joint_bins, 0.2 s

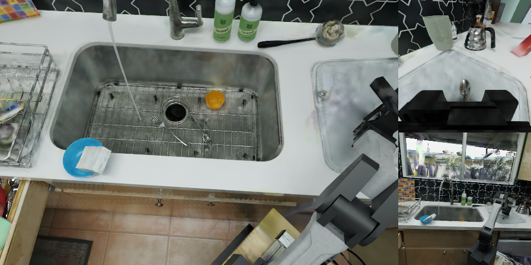R joints -85 139 102 10 11 6, 645 30 276, 88 -12 -45, -13 -99 0, 28. Camera -5 151 996, 28 29 -91, 73 -69 0

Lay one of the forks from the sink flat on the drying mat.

128 128 128 132 128 128 94
